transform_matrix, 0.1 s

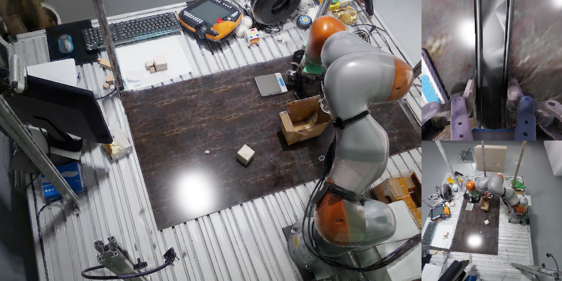R 668 -239 13, 13 -5 -99, -37 -93 0, 39. Camera -88 536 1349, 40 -20 -89, -32 -94 7
matrix: 0.920 -0.370 0.128 0.668 -0.367 -0.929 -0.048 -0.239 0.137 -0.003 -0.991 0.013; gripper: 0.039

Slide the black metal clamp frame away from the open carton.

matrix: 0.909 -0.395 0.134 0.677 -0.390 -0.919 -0.059 -0.244 0.147 0.001 -0.989 0.015; gripper: 0.001
